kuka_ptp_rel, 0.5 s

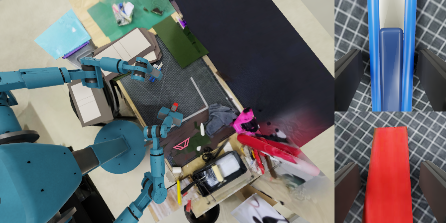R joints 156 -101 21 56 43 -70 -153, 632 -13 20, 40 29 -87, 60 -80 1, 53. L joints -141 -92 141 -64 -26 97 -73, 649 265 18, 17 10 -98, 47 -88 -1, 47. Camera 541 -86 878, 6 10 -99, 85 -53 0

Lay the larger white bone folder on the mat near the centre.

R: PTP_REL {A1 0.71, A2 6.45, A3 3.21, A4 9.20, A5 -0.20, A6 -2.54, A7 -0.50}
R: GRIP(42.8)
L: PTP_REL {A1 -2.25, A2 2.54, A3 -1.26, A4 -7.73, A5 -3.07, A6 7.07, A7 -0.15}
L: GRIP(46.8)
